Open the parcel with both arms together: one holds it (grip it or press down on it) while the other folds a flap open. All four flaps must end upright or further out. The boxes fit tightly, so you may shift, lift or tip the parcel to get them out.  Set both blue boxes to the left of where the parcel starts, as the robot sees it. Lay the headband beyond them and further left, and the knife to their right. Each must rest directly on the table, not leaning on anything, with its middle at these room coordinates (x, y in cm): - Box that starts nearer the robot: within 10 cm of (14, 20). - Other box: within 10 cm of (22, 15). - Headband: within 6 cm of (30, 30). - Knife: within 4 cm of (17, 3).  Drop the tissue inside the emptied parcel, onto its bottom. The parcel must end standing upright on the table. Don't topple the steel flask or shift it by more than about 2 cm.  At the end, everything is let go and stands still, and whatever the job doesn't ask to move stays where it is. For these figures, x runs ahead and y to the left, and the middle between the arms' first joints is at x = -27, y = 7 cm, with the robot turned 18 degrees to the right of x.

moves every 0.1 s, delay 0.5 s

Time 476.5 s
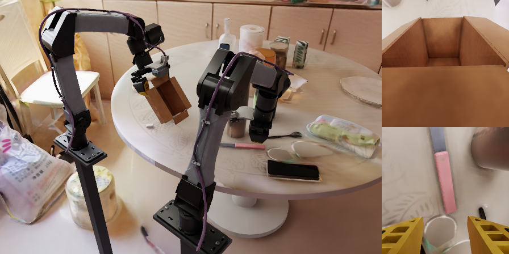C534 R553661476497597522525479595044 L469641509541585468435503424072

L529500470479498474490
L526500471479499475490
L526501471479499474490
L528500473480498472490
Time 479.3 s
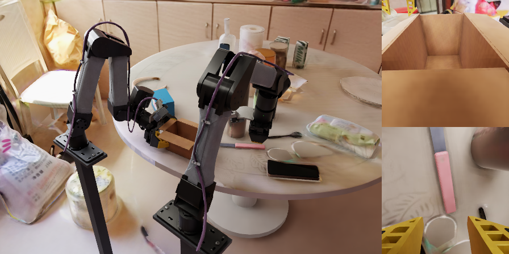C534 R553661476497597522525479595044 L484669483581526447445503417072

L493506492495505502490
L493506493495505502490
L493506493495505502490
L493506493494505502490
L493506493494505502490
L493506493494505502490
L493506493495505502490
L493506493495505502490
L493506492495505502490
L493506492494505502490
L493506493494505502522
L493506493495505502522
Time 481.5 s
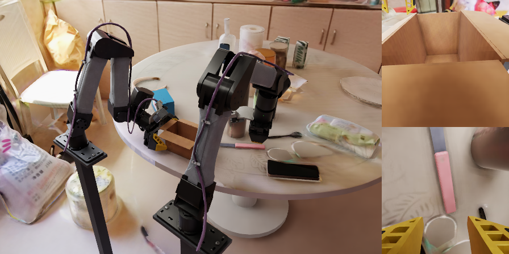C534 R553661476497597522525479595044 L482671483581526447445500416092

L482467515509503514500
L477480509507506524500
L470493504503506534500
L465490503503506537500
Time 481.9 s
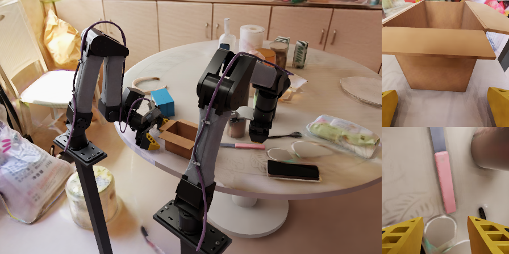C534 R553661476497597522525479595044 L475667489586530459457500410092

L464485503502503536500
L465484503500499535500
L467493502496494533495
L471503500492489530495
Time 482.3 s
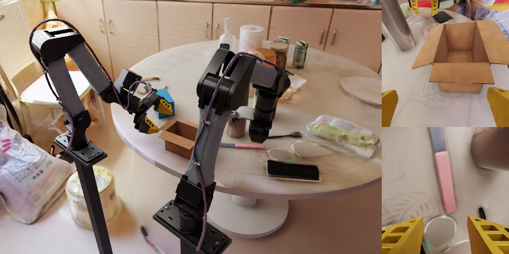C534 R553661476497597522525479595044 L474658495584541464457508410092

L477504502492485527488
L484498506494482523491
L490493509496480520485
L492493509496479519489
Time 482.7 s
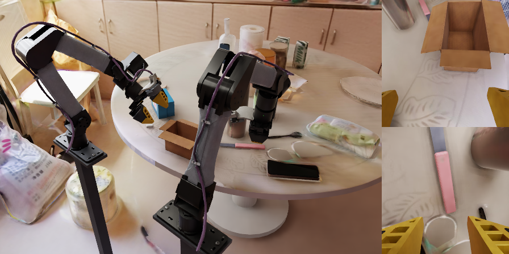C534 R553661476497597522525479595044 L468653500568566470458503409091

L493493510497478518483
L493493511497477518488
L493495511497477519485
L493496511498476519490
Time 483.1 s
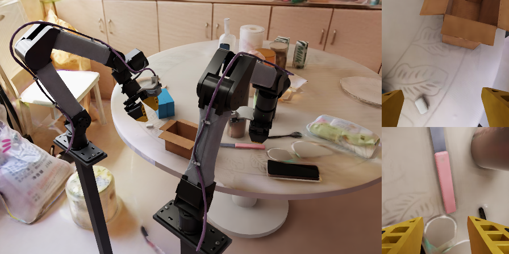C534 R553661476497597522525479595044 L462656503552583481476492403072

L492496511499476518489
L491496511500476517493
L492502511501476516500
L494507510502479514500
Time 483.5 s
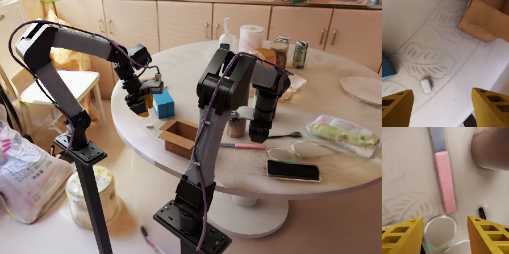C534 R553661476497597522525479595044 L459655507540591491495492400053

L496507506501483510500
L499506503500489505500
L502505501498493501500
L504507499497495500500
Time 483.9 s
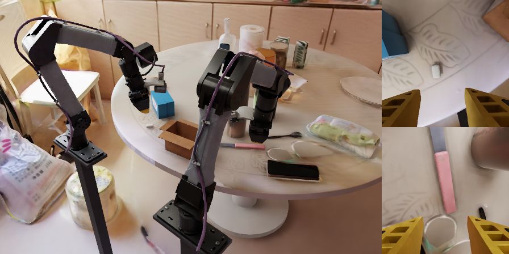C534 R553661476497597522525479595044 L457655511524597502517497401042

L504510497496497500500
L504512497496497500500
L505513497497498499500
L506511497497498499500
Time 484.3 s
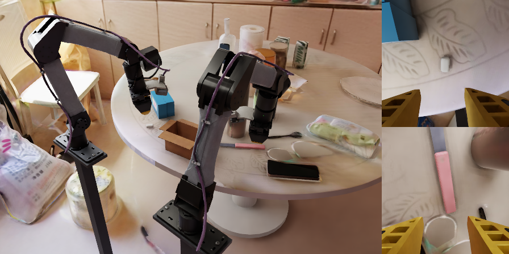C534 R553661476497597522525479595044 L455658513516599507528503404042

L507508498497498498500
L507506498497498498500
L506505497497499498500
L505505497497499498500
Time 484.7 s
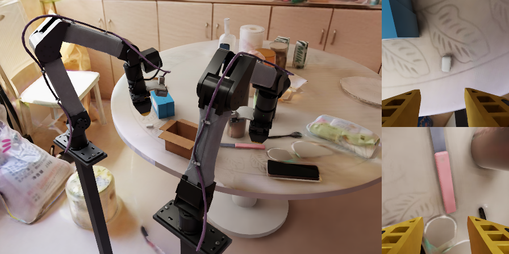C534 R553661476497597522525479595044 L454661513514599507529503404042

L505505496497499499500
L505504496497499499500
L506503497497499498500
L506504497497498498500
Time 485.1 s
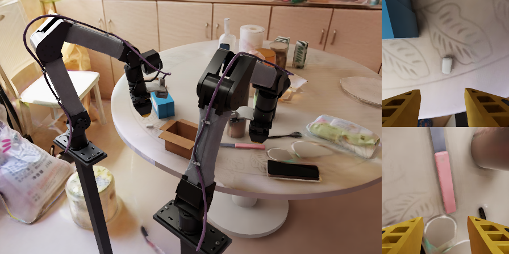C534 R553661476497597522525479595044 L455661513514599507530503405042

L506504497496498498500
L505504497496498498500
L505504496496499499500
L505504496496499499500
L505504496496499499500
L505503496496499498500
L505503496497499498500
L505502497497499498500
L505502497497499498500
L505502497497499498500
L505502497497499498500
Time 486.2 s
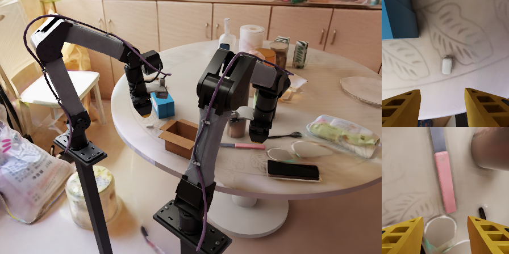C534 R553661476497597522525479595044 L455662513513599507530503405042

L505502497497499498500
L505502497497499498500
L505502497497499498500
L504502497497499498500
L504501497497499498500
L503500497
L502500497
L502500497
L502500497
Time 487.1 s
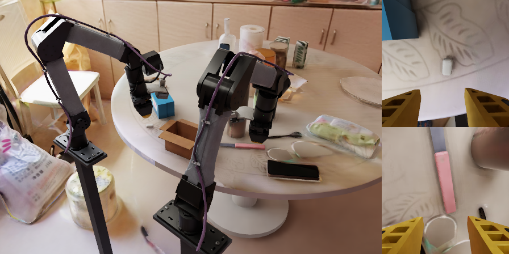C534 R553661476497597522525479595044 L455662514514599507530503405042

L503510497
L504519496
L504527495
L506525495
L508520497
L509511499500500497500
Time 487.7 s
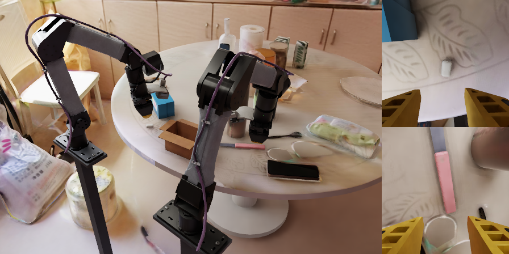C534 R553661476497597522525479595044 L455663514514599507531502405042

L508509499500500497500
L507509499
L504511498
L503509498
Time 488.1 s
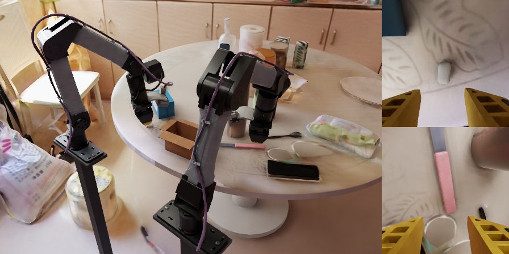C534 R553661476497597522525479595044 L455672513512599506531501405042

L503508498
L503508498
L502509498
L502508497
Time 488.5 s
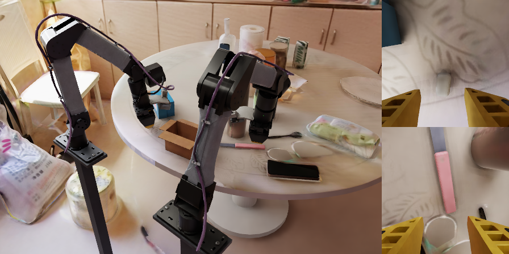C534 R553661476497597522525479595044 L456674513514599506532502405042

L502506497
L502506497
L502506497
L502506497
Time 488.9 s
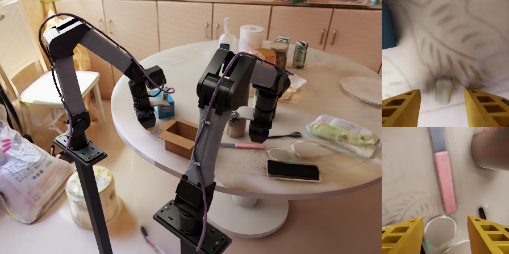C534 R553661476497597522525479595044 L457676513514599506532502405042

L502506497
L502506498
L502506498
L502506497
L502506497499501499465
L502506497499501499465
L500506499499501500483
L498506498499501501494
L498506498499501501494
L498506498499501501494
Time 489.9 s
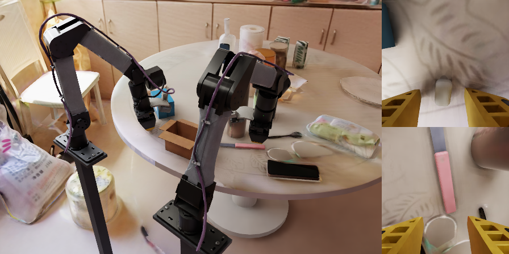C534 R553661476497597522525479595044 L457676512515599506531501405024

L498506498
L498506498
L498506498
L498506498
L498506498
L498506498
L498506498
L498506498
L496493498
L495479499
L495458497499500501490
L498436497
L504421495500498499490
L504420489499496501490
L508435473496491505490
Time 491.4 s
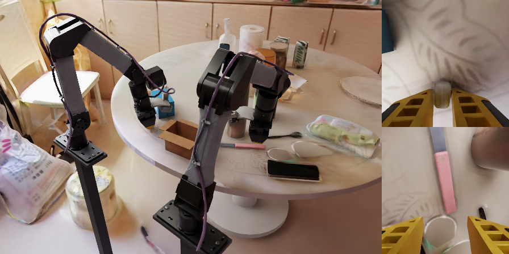C534 R553661476497597522525479595044 L457676512515599505531501405014

L512448462495486508490
L515468459495483509490
L515484464496480510490
L513494470497478510490
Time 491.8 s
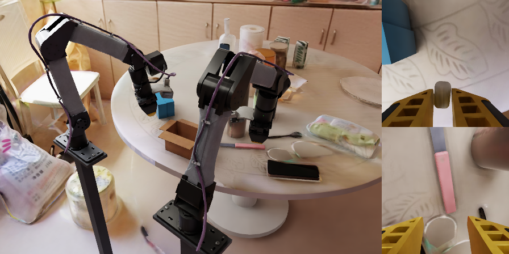C534 R553661476497597522525479595044 L464654513520598508533501406014

L516495473498478509490
L520493474500478506490
L523493474501478505490
L522495474501479505490
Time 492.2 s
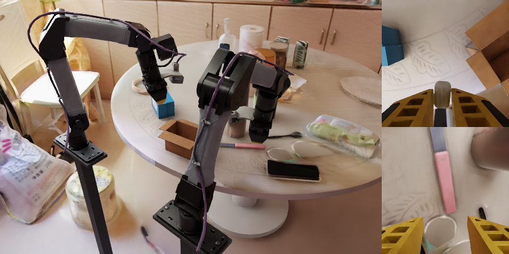C534 R553661476497597522525479595044 L473644499516599504542497409014

L523497475501479505490
L522498476501479506490
L517511481502482506490
L510519487502485505490
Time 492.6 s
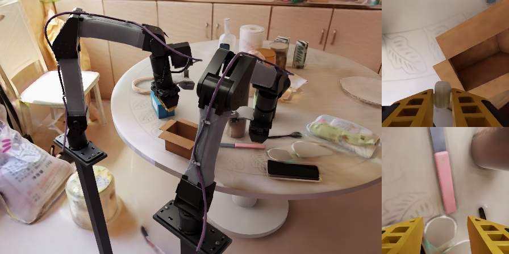C534 R553661476497597522525479595044 L481644489511599503555496417014

L503521494503489504490
L502521500503492502490
L501522502503495501490
L499523503503497502490
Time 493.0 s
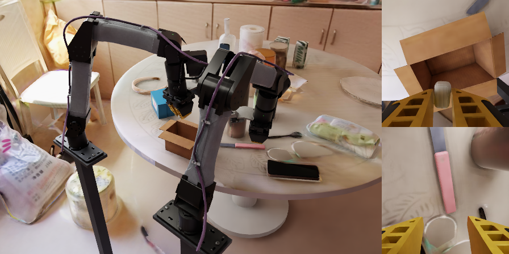C534 R553661476497597522525479595044 L492646479508600503568496427014

L500520504504499501490
L501517504504500501490
L500514504503500501490
L500513503503500501490
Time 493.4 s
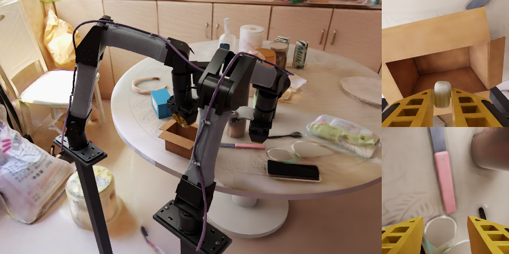C534 R553661476497597522525479595044 L492653477504600503575499434014

L499513504503500501490
L498514504503500502490
L498513504503500502490
L498510504503500502490
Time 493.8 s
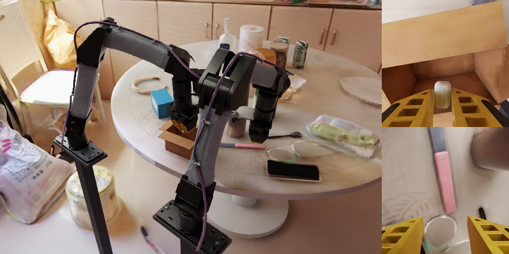C534 R553661476497597522525479595044 L492657477505600503575499434014

L498507504503500502490
L497505504503500502490
L497504504503500502490
L496504504503500502490
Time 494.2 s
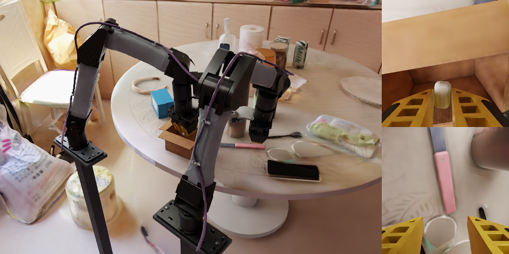C534 R553661476497597522525479595044 L492660477505600503575498434014

L496504504503500502490
L496504504503500503490
L496504504503500502490
L496504504503500502490
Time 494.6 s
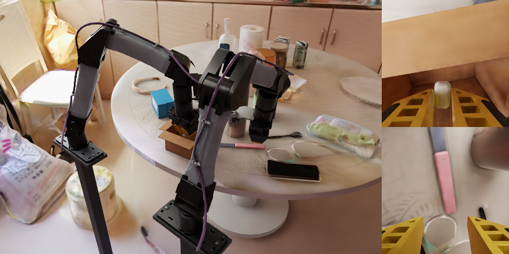C534 R553661476497597522525479595044 L493660477505600503575498434014

L496504504503500502490
L496503504503500502490
L496503504503500502490
L497502503503500502490
L497502503503500502490
L497502503503500502490
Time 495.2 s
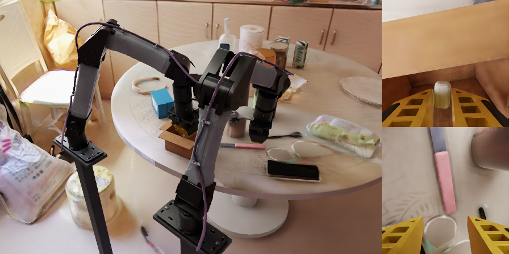C534 R553661476497597522525479595044 L493661477505600503575498434014

L497502503502500502490
L497502502502500502490
L497502502502500502490
L497502502502500502490
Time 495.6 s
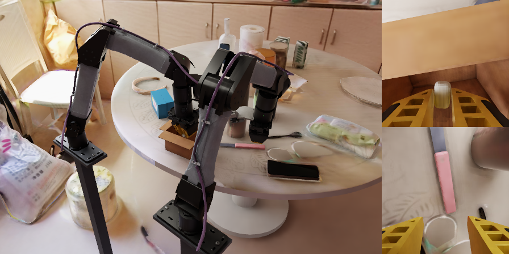C534 R553661476497597522525479595044 L493661477505600504575499434014

L497502502502500502490
L497502502502500502490
L498502502
L498502502
L498501502
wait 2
L499500501501500501519
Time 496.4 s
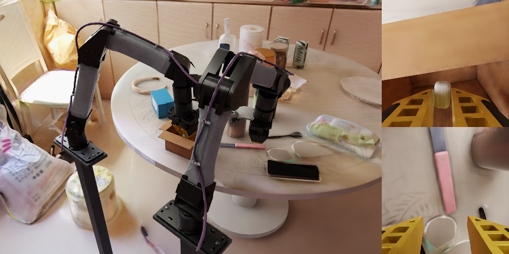C534 R553661476497597522525479595044 L492661477505600505576500435014

L499500501500500501519
L499500500500500501515
hold
hold
hold
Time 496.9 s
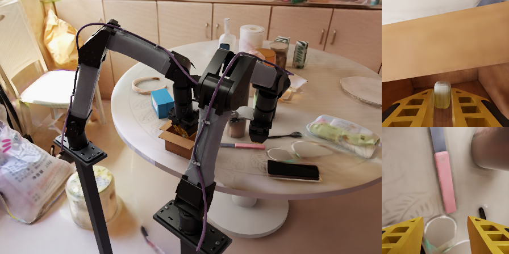C534 R553661476497597522525479595044 L492661477505600506576500435024

L498486500
L498473499
L497452500
L497436501501499499500
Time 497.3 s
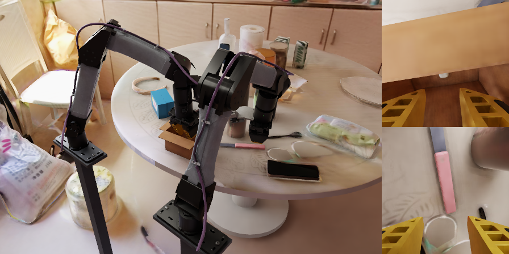C534 R553661476497597522525479595044 L492661477504600506576501435032

L487445514504492499500
L476461526507485500500
L468474537509480500510
L468479544510477497510
L468482549511475496511
L471484549511475494507
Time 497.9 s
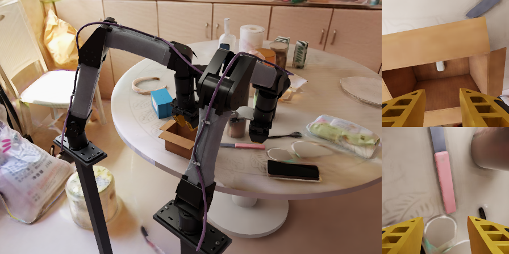C534 R553661476497597522525479595044 L495649478506600507576500436032

L475485547512475493510
L477487546512475492507
L481491546513475490509
L482494547513475489506
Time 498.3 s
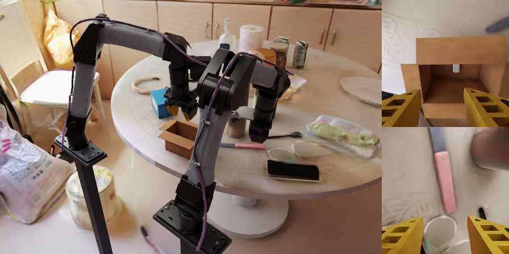C534 R553661476497597522525479595044 L486647489502598518589507454046

L486505542512478490505
L490514536511481490500
L495515528509486490500
L499515524507485490500
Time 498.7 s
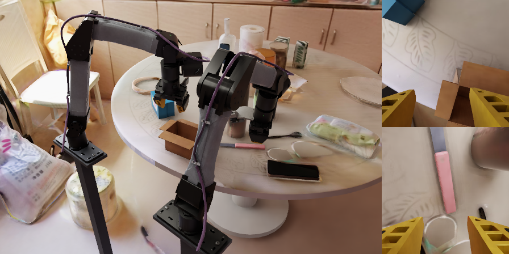C534 R553661476497597522525479595044 L477648502497596528597510477058

L503512523505484489500
L503512521504484491500
L501513519502483493500
L500513517501483496500
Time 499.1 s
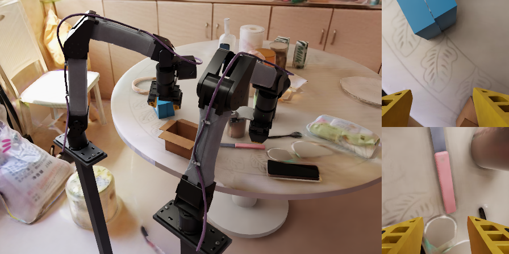C534 R553661476497597522525479595044 L472655510492594534599511494061

L499512515500483497500
L499509513500486497500
L500505511500488496500
L501503511499489496500
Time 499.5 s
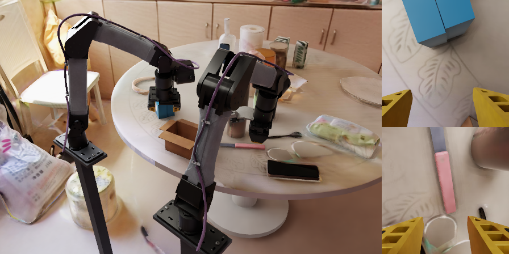C534 R553661476497597522525479595044 L472659514494593535600504508061

L501504510499488496500
L501506510498488497500
L503504508498490496500
L505500507498493496500
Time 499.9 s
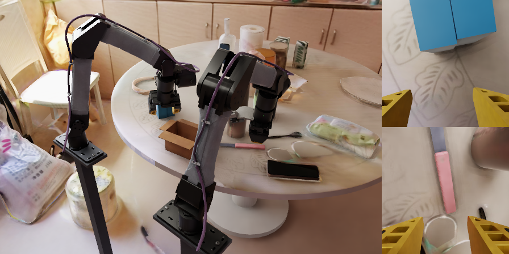C534 R553661476497597522525479595044 L471664517489593534597504522061

L507497505498495495500
L507496504498497495500
L508495503498497495500
L507495504499497496500
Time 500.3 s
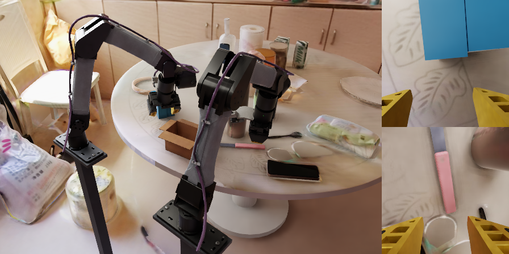C534 R553661476497597522525479595044 L469666519484593533595505531061

L507495504499497496500
L507495504499498496500
L507495504498498496500
L507495504498498496500
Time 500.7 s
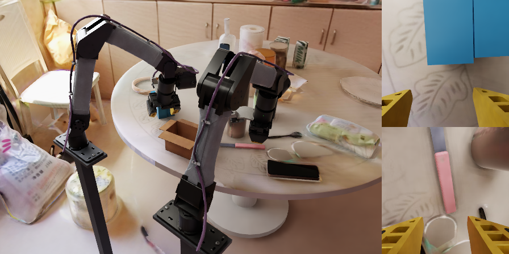C534 R553661476497597522525479595044 L469667519484593532595505532061

L507495504499498496500
L507495503498498496500
L507495503498498496500
L507495503499498496500
